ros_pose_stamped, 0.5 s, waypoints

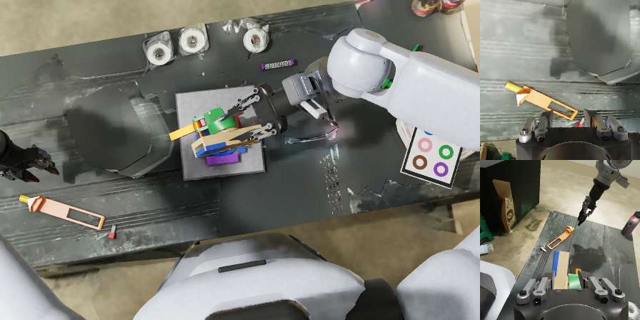R 357 -23 385, -6 73 -68, 96 23 16, 38. L 373 382 165, -22 -23 -95, 12 -97 21, 49. Camera 118 1 1500, 16 -3 -99, -18 -98 0
right_pose: {position: {x: 0.3571, y: -0.0226, z: 0.3850}, orientation: {x: -0.542, y: -0.740, z: -0.301, w: 0.263}}
right_gripper: {position: 0.0375}
left_pose: {position: {x: 0.3730, y: 0.3823, z: 0.1651}, orientation: {x: 0.985, y: 0.048, z: -0.119, w: 0.113}}
left_gripper: {position: 0.0487}

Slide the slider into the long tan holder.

right_pose: {position: {x: 0.3465, y: 0.0044, z: 0.3640}, orientation: {x: -0.587, y: -0.700, z: -0.270, w: 0.303}}
right_gripper: {position: 0.0387}
left_pose: {position: {x: 0.3573, y: 0.4559, z: 0.0836}, orientation: {x: 0.990, y: 0.042, z: -0.132, w: 0.006}}
left_gripper: {position: 0.0475}
